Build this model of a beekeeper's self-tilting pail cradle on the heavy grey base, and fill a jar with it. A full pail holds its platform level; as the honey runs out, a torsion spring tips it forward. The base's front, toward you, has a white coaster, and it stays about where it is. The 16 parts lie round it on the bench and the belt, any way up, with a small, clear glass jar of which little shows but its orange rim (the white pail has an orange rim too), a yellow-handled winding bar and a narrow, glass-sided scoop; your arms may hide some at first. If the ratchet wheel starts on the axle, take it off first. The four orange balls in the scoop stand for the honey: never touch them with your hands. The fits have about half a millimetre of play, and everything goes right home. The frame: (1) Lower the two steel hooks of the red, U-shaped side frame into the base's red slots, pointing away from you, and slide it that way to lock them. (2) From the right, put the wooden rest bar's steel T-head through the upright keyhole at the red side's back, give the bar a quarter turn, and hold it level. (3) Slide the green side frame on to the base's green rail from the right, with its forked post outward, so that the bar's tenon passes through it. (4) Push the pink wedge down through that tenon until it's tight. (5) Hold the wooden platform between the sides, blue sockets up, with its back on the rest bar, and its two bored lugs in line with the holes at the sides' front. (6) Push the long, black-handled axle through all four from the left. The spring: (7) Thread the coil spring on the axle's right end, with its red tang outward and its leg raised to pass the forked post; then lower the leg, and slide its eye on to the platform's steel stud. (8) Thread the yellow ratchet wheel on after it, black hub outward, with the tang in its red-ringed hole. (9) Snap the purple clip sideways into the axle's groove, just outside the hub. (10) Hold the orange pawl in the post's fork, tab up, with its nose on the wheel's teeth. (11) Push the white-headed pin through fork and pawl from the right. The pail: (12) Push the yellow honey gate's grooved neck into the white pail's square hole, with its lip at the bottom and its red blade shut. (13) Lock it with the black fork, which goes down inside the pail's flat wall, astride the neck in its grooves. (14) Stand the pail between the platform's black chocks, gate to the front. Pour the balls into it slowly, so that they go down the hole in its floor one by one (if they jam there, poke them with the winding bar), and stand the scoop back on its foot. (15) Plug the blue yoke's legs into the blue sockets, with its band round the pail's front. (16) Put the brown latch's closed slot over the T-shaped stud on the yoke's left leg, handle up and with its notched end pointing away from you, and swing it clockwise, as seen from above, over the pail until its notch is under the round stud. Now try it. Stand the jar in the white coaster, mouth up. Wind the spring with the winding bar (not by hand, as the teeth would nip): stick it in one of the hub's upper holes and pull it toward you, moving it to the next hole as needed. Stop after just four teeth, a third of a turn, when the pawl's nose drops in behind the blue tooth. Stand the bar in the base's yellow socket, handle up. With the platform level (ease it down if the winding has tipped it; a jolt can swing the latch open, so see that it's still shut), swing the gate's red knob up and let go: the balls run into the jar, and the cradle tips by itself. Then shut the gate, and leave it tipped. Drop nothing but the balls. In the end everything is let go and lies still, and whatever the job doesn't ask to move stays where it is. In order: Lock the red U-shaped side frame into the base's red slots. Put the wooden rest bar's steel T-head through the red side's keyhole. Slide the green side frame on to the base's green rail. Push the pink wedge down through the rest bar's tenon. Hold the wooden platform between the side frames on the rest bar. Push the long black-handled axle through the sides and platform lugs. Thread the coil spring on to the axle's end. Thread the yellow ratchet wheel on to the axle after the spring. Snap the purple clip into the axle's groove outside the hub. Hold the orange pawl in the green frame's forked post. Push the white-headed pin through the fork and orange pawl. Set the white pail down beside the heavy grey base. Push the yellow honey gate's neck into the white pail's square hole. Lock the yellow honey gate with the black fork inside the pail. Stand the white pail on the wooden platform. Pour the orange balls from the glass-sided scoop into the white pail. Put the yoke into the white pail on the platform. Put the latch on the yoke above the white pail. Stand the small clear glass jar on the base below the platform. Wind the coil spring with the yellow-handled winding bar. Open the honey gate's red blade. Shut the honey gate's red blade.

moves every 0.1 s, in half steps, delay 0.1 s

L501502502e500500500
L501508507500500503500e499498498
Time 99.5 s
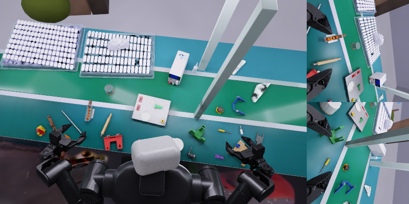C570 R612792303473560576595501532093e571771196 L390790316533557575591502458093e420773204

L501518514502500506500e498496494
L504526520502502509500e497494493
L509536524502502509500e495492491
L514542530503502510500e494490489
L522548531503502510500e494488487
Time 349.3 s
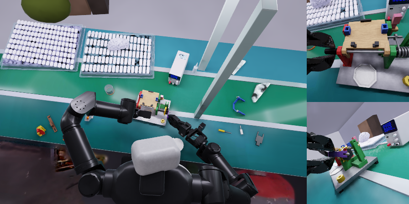C570 R521820342431528566489587452015e604766230 L463827363503586550482550415018e412710313

hold
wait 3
R499498498
R499496496
R499496493
R501496494
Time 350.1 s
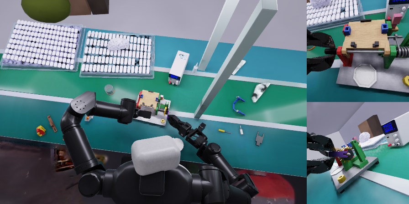C570 R521819341430528566489587452015e604766229 L463827363503586550482550415018e412710313

R499496493
R500498497
R499500496
R499498496
R499498493
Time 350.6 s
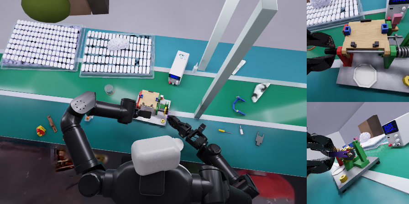C570 R520818339430528566489587452015e605765228 L463827363503586550482550415018e412710313

R501496494
R501498494
R500498497
hold
hold
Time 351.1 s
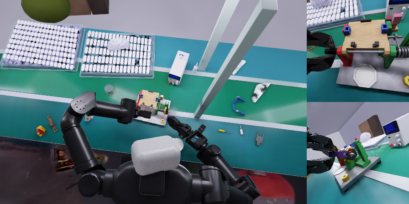C570 R520817338430528566489587452015e605764227 L463827363503586550482550415018e412710313

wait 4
R502500499498502501490
R503500500500504503490
R501502502
R501504504
R501506507
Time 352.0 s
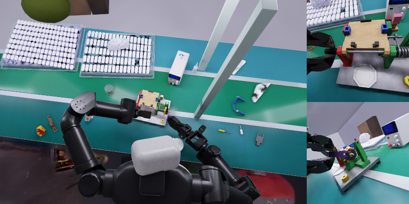C570 R521818338431528567487587452015e605765227 L463827363503586550482550415018e412710313

R499504508
R498502504
hold
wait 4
R498504501
R501504504
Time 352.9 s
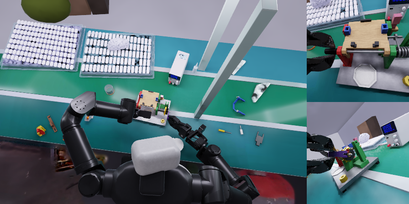C570 R521818339431527567487587452015e605765227 L463827363503586550482550415018e412710313

R501504504
R502502506
R501504507
R502502506
R501502504
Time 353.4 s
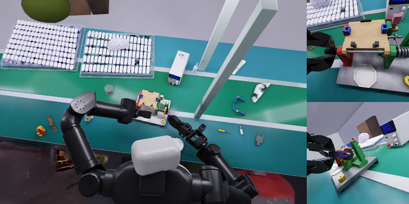C570 R521819341431527567487587452015e604766228 L463827363503586550482550415018e412710313

R501504504
R501504504
hold
hold
hold
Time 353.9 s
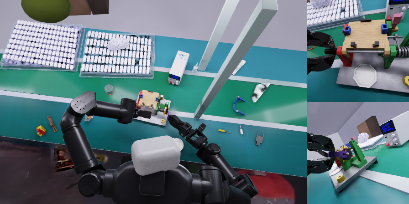C570 R521820341431527567487587452015e604766229 L463827363503586550482550415018e412710313

hold
R497498500
R496498498
R496496498
R499496498
R503498500
R506498501
R506500501
R507502499
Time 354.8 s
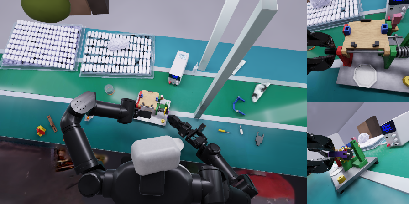C570 R521819341431527567487587452015e604766229 L463827363503586550482550415018e412710313

R504504499
R504504499
R500504500
R497502500
hold
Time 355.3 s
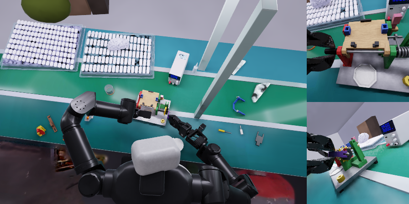C570 R521820341431527567487587452015e604766229 L463827363503586550482550415018e412710313

R497498503
R500498503
R503496503
R503498500
hold
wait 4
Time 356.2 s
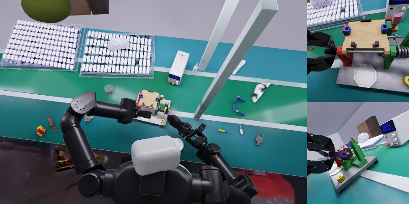C570 R521820341431527567487587452015e604766229 L463827363503586550482550415018e412710313

R497498500
R493498498
R497496500
R498496501
R504496502
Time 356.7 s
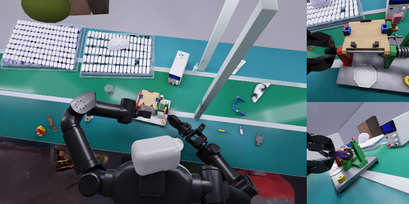C570 R521819341431527567487587452015e604766229 L463827363503586550482550415018e412710313

R507498502
R507502499
R506504498
R503508497
R500508497
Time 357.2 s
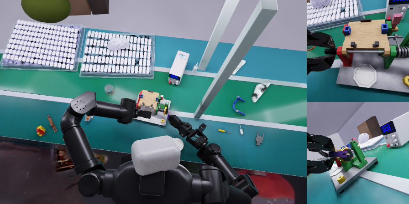C570 R522819341431527567487587452015e604766229 L463827363503586550482550415018e412710313

R496506498
R492506499
R491504502
R495500504
R500498503
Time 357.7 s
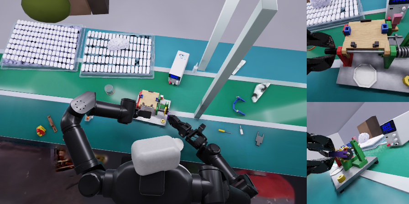C570 R521820341431527567487587452015e604766229 L463827363503586550482550415018e412710313

R504498502
R504498502
hold
hold
hold
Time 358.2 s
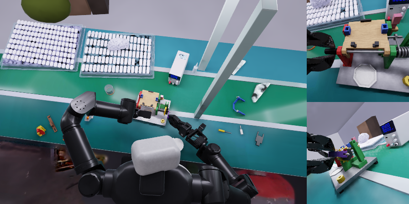C570 R521819341431527567487587452015e604766229 L463827363503586550482550415018e412710313

R500500497
R498498494
R498496494
R499496493
R499496493
R499498496
R499496496
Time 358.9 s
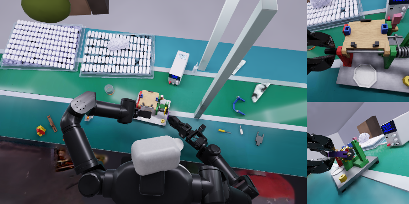C570 R521819340431527567487586452015e605765228 L463827363503586550482550415018e412710313

R499496496
R498496494
R499496493
R499496493
R499498496
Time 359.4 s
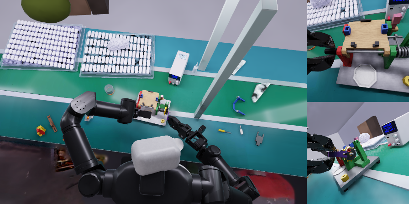C570 R521818338431527567487586452015e605765226 L463827363503586550482550415018e412710313

hold
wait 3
R500500503
R499502506
R499502508500502500490
R499504508
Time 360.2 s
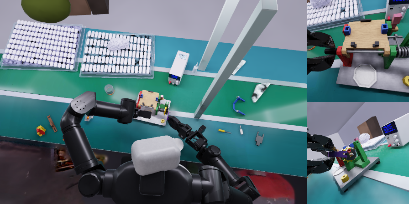C570 R521817338432527568487587452015e605765226 L463827363503586550482550415018e412710313

R498504507
R497504505
R495506504
R497506505
R499506506
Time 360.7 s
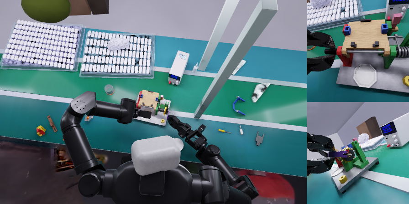C570 R521818340432527568487587452015e604766227 L463827363503586550482550415018e412710313

R497504503
R497504500
R497502500
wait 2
R496502498
R496502498
hold
R498504501
R500506503
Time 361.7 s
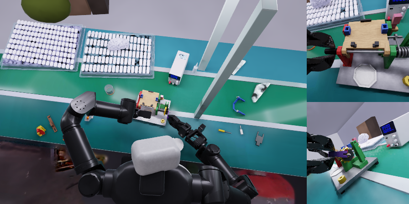C570 R521819341432527568487587452015e604766228 L463827363503586550482550415018e412710313

R501506504
R501504504
R500502503
hold
hold
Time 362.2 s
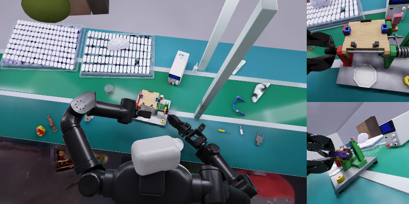C570 R521820342432527568487587452015e603767229 L463827363503586550482550415018e412710313

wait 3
R501500502501502502490
hold
R503502503
R502504506
R502504506
hold
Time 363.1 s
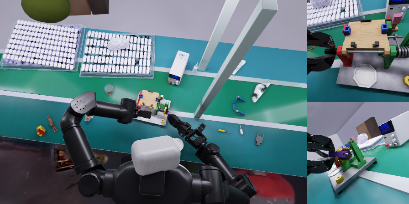C570 R521820342432526569485587452015e603767229 L463827363503586550482550415018e412710313

hold
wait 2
R500502503
R502502506
R502504506
R501504507
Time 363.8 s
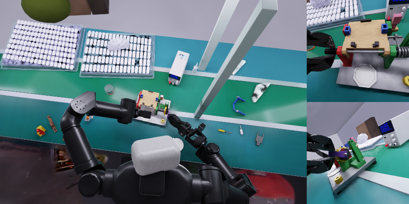C570 R521821343432526569486587452015e603767230 L463827363503586550482550415018e412710313

R502504509
R502504506
R501502504
R501502504
R503502503
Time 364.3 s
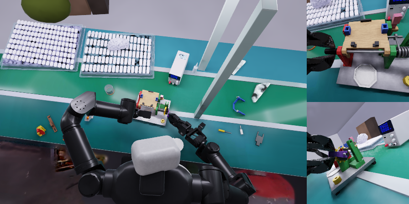C570 R522821344432526568486587453015e602768231 L463827363503586550482550415018e412710313

R503502503
R503502503
R503502503
R503502503
R503502503
R503502503
R503502503
R503502503
R503502503
R503502503
R503502503 L500500503
R500502503 L497500505
L495500507
R498502501 L495500507
L495500507
L495500507
L495500507
L495500507
L495500507
L495500507
L495500507
L495500507
L495500507
L495500507
L495500507
L495500507
L495500507
L497500505
L498500504
R501502502499500498514 L498500504500500500514
R501502502499500498509 L498500504500500500509
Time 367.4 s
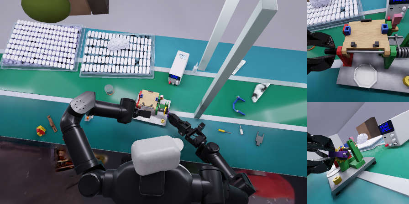C570 R521821344432526568486587453016e602768231 L463827364503587550482549415018e412710313

R501502502500500500507 L497500503501500502507
L492500499
L493502498
L495502497
L495502497
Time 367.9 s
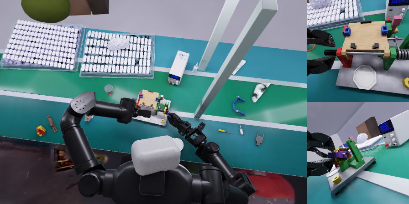C570 R521821344432526568486587452023e602768231 L464827365504586550482550415025e412710313

R503498497 L495496494
R508496494 L494490489
R509496492 L495488491
R509496492 L494488492
R508494494 L494490492
R508494494 L494490492
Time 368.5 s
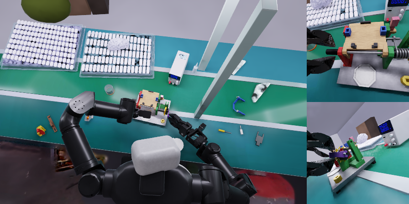C570 R523821343432526568485587452023e603767230 L464824363504586550482550415025e411709313

R508494494 L494490492
R506496495 L495492494
R506496495 L495492494
R506496495 L493492495
R506496495 L493492495
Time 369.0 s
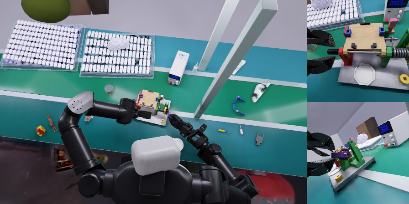C570 R524820341432526568485587452023e604766229 L464822361504586550482550415025e411707312

R505496496 L493494495
R505496496 L495494494
R505496496 L493494495
R507496497 L493492495
R507496497 L492492493
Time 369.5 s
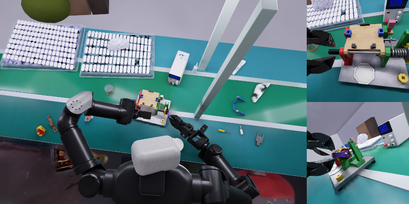C570 R525820340432526568485587452023e605765228 L464821361504586550482550415025e410707312

R506496495 L495492494
R505496496 L493494495
R503496497 L495498497
L493500498
L493500498
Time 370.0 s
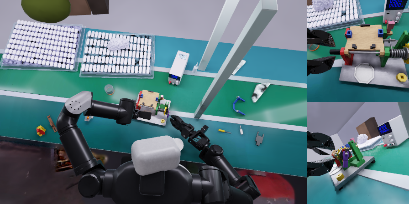C570 R525820340432526568485587452023e606764227 L464819360504586550482550415025e410706312

L493500498
L493500498
L493502498
L495502497
L496502498
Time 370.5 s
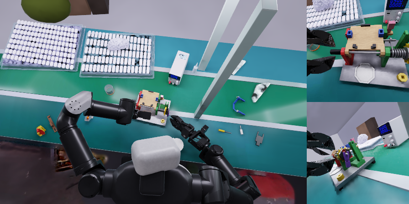C570 R526819340432526568486587452023e606764227 L463819360503586550482550415025e410706312

L496502498
hold
hold
hold
hold
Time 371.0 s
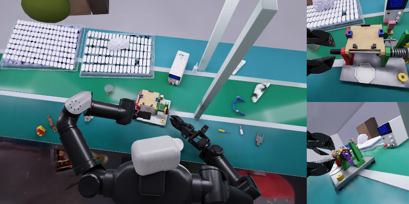C570 R526819340432526568486587452023e606764227 L463819360503586550482550415025e409706312

hold
hold
L493502498496498498500e491500495
L475504497491490492500e467500485
L453506496486482486500e439502469
L431504494479476481500e416504450
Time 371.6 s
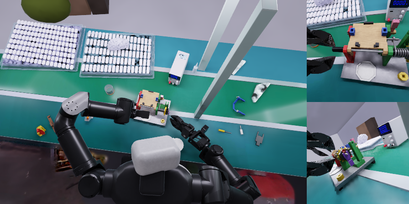C570 R526819340432526568486587452023e606764227 L458821358504590544490544411025e402706307

L416502488474470475500e401508431
L409494483475468469500e393510412
L407490475476470468500e396514397
L407486465476474468500e405518386
L414482457479478468500e420520382
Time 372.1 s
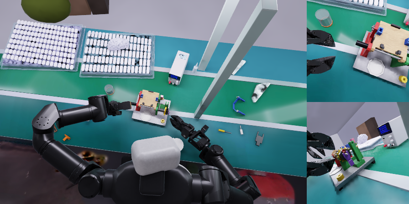C570 R526819340432526568486587452023e606764227 L440821351518595525517522404025e382709290

L422478458485480471500e437520387
L434480456487486477500e455520400
L450484463491490482500e470516421
L472488481496494488500e484510451
L488494494e495504481
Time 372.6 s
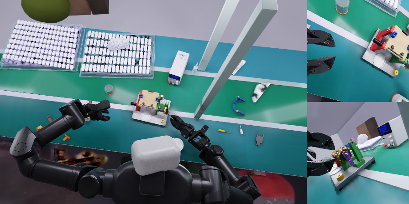C570 R526819340432526568486587452023e606764227 L423817339536592515532503405025e368713266

L497496503
L499498506
L500498503
L500498503
L500498503
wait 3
L488498507502498499500e499500496
L457498520504490499500e495502484
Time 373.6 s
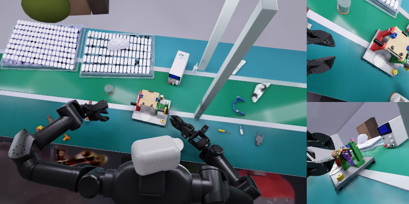C570 R526819340432526568486587452023e606764227 L423817340537591516532503405025e367714262

L408498533506482498500e491506466
L362498537507474497500e488512450
L322500528510468497500e490518436
L296506505510466497500e492526427
L284518471509466498500e496538421
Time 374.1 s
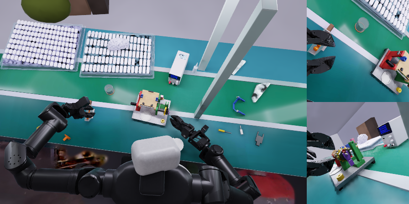C570 R526819340432526568486587452023e606764227 L394816346536589528548508413025e366717253

L291534435505466496500e503548421
L310548399501468494500e508554424
L341562374498472494500e516556431
L380574361497476493500e519558438
L418576360494480492500e522556451
